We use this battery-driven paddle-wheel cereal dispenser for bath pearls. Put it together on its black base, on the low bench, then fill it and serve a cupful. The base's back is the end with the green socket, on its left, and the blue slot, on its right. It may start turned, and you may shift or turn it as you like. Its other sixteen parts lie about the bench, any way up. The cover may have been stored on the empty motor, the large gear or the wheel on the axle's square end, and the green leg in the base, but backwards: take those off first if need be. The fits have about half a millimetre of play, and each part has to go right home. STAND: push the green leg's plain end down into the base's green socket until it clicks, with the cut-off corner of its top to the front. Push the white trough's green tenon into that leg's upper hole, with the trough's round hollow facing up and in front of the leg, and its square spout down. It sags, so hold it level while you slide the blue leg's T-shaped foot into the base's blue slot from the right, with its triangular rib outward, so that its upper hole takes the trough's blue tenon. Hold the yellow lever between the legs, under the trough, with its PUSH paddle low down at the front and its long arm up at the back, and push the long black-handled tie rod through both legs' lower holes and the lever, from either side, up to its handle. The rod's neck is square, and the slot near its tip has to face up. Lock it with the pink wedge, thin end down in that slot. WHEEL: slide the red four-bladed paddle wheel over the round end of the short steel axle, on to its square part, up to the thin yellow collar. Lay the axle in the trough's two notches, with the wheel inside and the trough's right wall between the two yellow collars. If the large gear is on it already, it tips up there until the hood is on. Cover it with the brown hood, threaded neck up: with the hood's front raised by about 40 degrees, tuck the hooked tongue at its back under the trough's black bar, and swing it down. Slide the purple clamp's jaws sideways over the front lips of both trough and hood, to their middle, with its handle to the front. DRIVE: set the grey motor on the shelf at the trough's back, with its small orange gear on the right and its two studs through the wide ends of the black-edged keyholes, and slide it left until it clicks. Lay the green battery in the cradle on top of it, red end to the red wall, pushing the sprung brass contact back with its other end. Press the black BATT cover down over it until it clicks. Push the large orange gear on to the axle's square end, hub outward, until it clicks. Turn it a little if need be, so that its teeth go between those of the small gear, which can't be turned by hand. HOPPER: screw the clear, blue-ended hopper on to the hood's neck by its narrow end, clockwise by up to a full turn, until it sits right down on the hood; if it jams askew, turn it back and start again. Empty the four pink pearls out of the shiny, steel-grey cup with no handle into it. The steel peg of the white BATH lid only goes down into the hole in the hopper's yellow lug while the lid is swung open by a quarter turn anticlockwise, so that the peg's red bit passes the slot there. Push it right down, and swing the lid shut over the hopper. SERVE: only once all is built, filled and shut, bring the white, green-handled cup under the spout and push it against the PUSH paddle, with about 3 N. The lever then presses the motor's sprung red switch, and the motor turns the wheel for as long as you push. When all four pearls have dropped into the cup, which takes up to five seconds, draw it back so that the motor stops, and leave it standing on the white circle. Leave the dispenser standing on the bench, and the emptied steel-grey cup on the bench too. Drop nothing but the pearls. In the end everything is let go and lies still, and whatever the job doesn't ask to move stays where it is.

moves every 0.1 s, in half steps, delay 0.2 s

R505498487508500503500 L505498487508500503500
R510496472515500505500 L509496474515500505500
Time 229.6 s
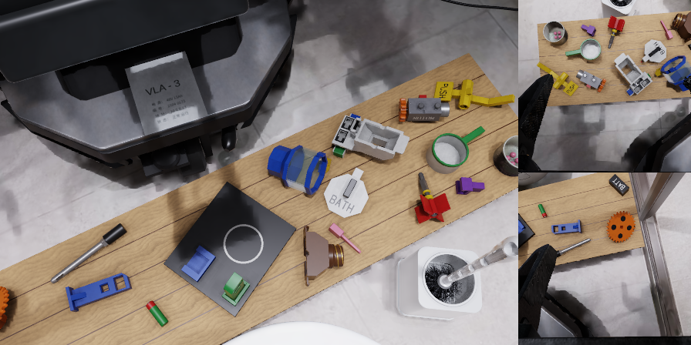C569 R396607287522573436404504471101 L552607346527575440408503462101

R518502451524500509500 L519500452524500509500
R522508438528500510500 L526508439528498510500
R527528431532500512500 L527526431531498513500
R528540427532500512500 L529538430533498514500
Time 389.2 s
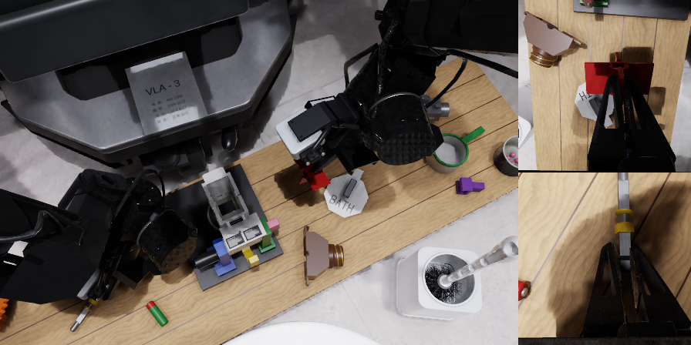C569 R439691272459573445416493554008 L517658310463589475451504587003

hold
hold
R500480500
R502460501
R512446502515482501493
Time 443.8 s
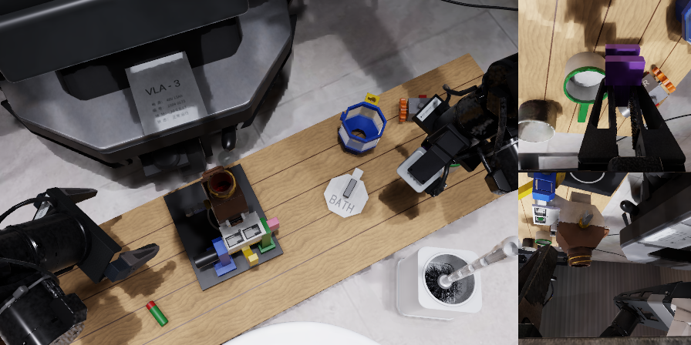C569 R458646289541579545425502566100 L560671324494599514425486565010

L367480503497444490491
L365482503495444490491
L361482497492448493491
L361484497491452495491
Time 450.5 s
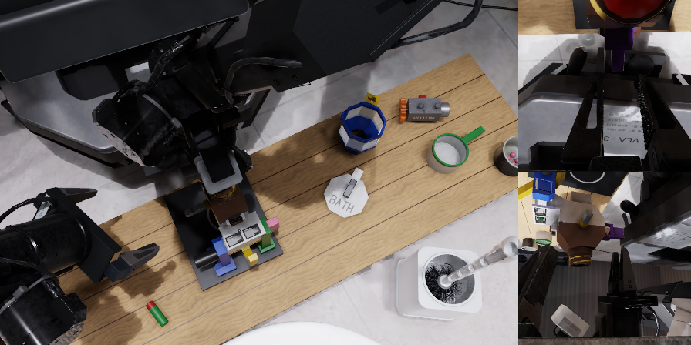C569 R458646289541579545425502566100 L479655316501600498409500457024

hold
hold
L531504509513498500505
L560508522525496501505
L602514528538488501511
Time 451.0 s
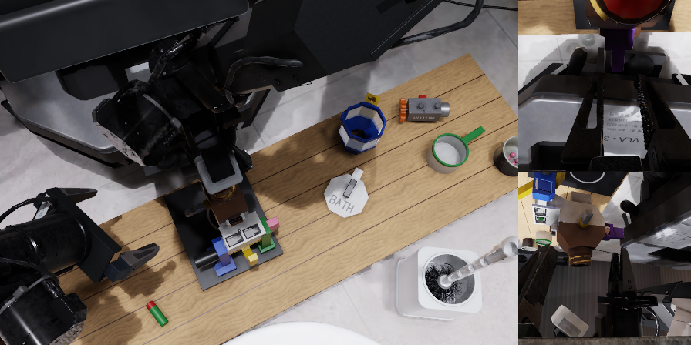C569 R458646289541579545425502566100 L480655317501600499409501458025

L621516535546484502509
L633518537545480504513
L629516538542476507509
L630516540539468510514
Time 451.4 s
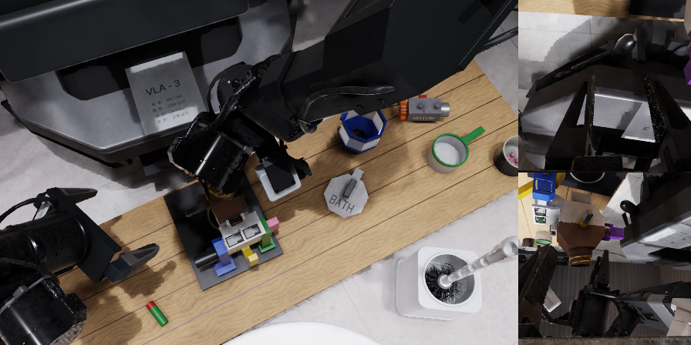C569 R458646289541579545425502566100 L497658323497597525412510453038

L631516539534464512509
L633518539528460512513
L629520538523456513509
L630520540517450512513
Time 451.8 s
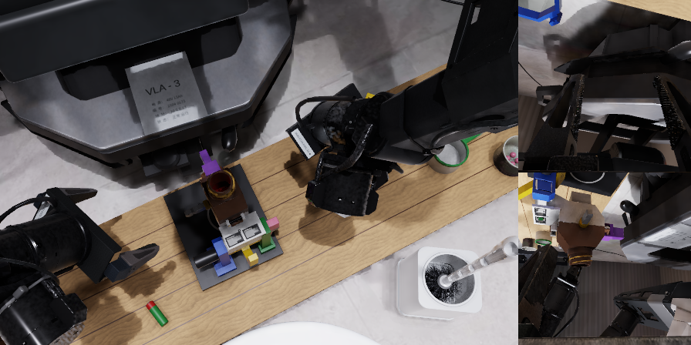C569 R458646289541579545425502566100 L521661330480586547421514440055

L630520540512448513509
L631520543507444511505
L630520540502442507500
L629520542493442502500
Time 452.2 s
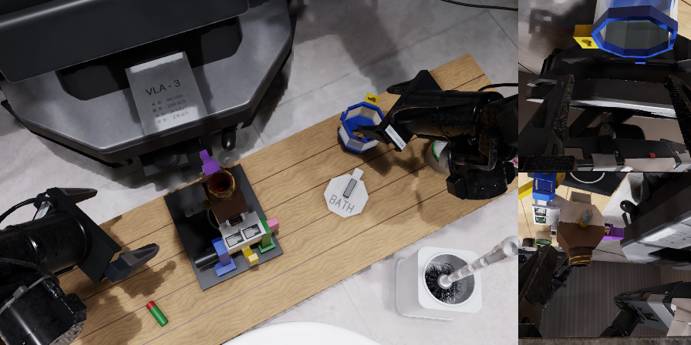C569 R458646289541579545425502566100 L544664337454577544443512419070

L629522542487440500500
L615536539486446497500
L604554537487452495500
L554556522490474498500
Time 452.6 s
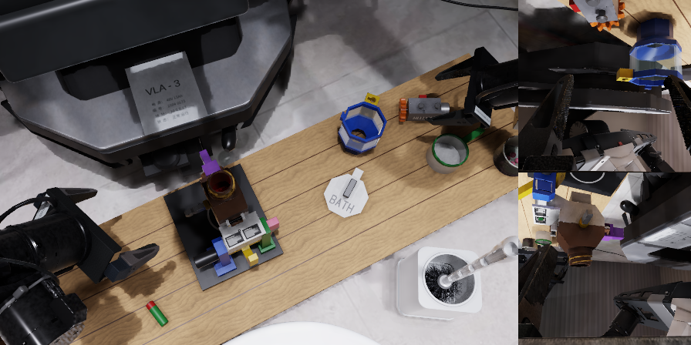C569 R458646289541579545425502566100 L568669344439577517477503403070

L515552512496492499500
L490532498
L486518497
L492506499
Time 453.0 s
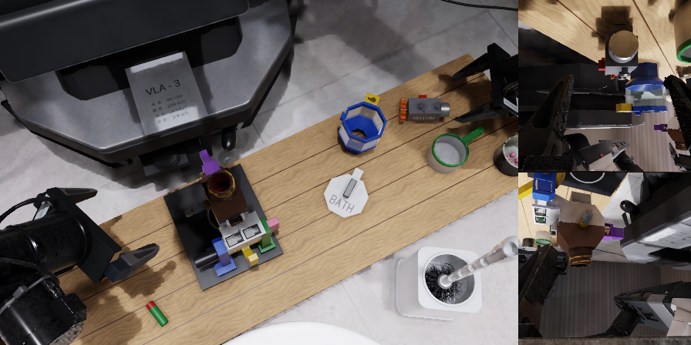C569 R458646289541579545425502566100 L577678348439579503493499400070

L493502502
L496502501
L496502501
L496502501
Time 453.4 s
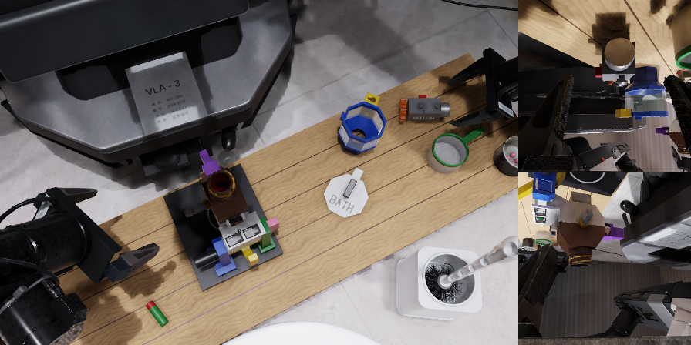C569 R458646289541579545425502566100 L577679347439579503493498400070

L496502501
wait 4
L489512500504500501480
L483522500504500501480
L478526501503500503489
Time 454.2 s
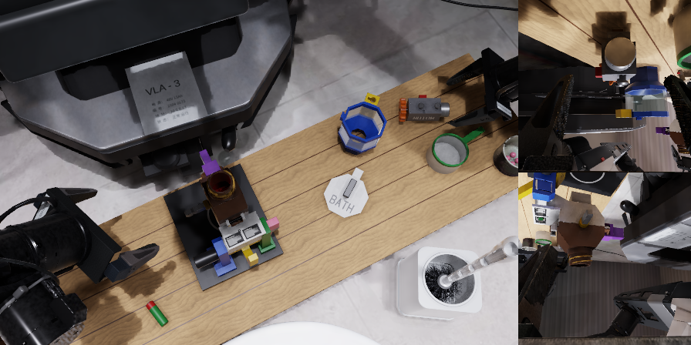C569 R458646289541579545425502566100 L576680347439579503493498400066

L487516502
L490512503
L493512502
L490512503
